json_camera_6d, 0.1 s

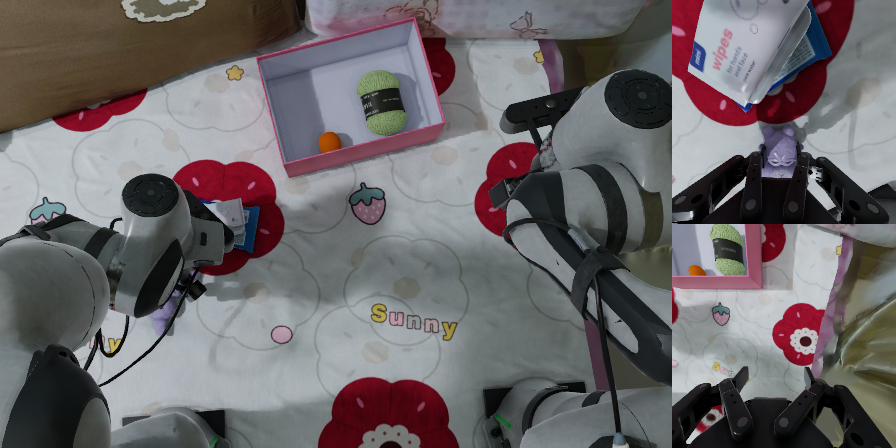R 294 -41 945, 0 22 98, 97 -25 5, 89. L -280 105 1107, -13 40 91, 73 65 -19, 45. Camera 1111, 0 -22 -97
{"right": {"position": [0.294, -0.041, 0.945], "rotation": [-0.252, -0.943, 0.215, 0.968, -0.246, 0.054], "gripper": 0.089}, "left": {"position": [-0.280, 0.105, 1.107], "rotation": [0.667, -0.640, 0.381, 0.733, 0.654, -0.185], "gripper": 0.045}}

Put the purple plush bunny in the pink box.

{"right": {"position": [0.294, -0.041, 0.945], "rotation": [-0.253, -0.943, 0.215, 0.968, -0.247, 0.054], "gripper": 0.089}, "left": {"position": [-0.279, 0.090, 1.047], "rotation": [0.671, -0.635, 0.382, 0.729, 0.659, -0.185], "gripper": 0.010}}
